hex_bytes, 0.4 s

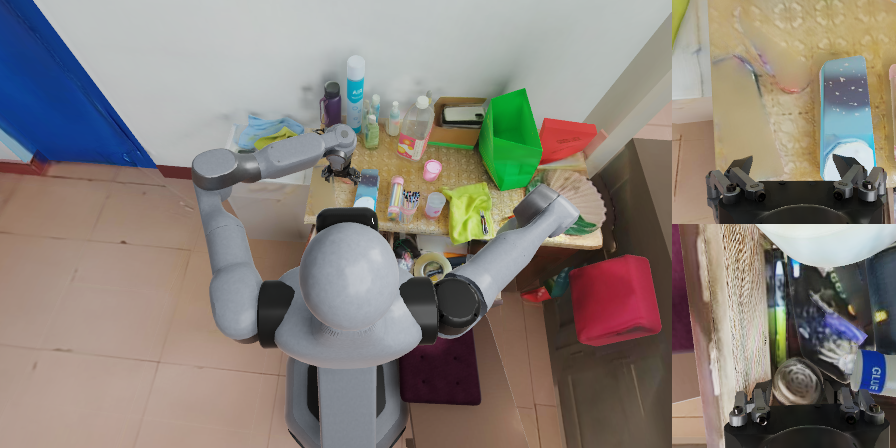R 538 1417 451, 12 99 -4, 12 3 99, 57. L -3 1113 735, 3 98 18, 99 0 -17, 89. Camera 1254, -2 89 46, 100 2 0

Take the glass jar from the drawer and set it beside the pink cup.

7F88094ED8028067F48ED800800800800800800002
